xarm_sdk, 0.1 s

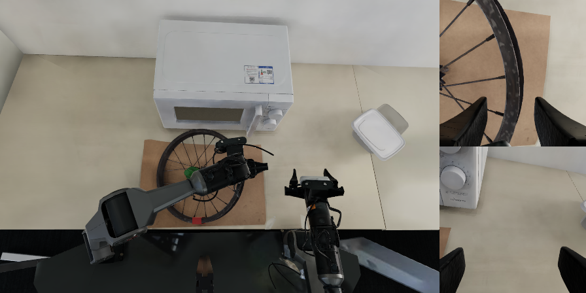R 201 -326 179, 85 -13 -50, -4 -98 19, 86. L 211 -106 178, 22 -17 -96, 8 -98 19, 41. Camera 17 2 984, 32 -6 -95, -1 -100 6
right.set_servo_cartesian([200.6, -325.9, 179.2, 159.5, -57.6, 15.1])
right.set_gripper_position(735)
left.set_servo_cartesian([211.2, -106.1, 177.7, 168.7, -11.4, 6.7])
left.set_gripper_position(353)

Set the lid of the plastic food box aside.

right.set_servo_cartesian([205.5, -330.2, 183.9, 156.4, -56.6, 17.7])
right.set_gripper_position(726)
left.set_servo_cartesian([210.1, -101.8, 183.2, 169.0, -12.0, 6.8])
left.set_gripper_position(361)
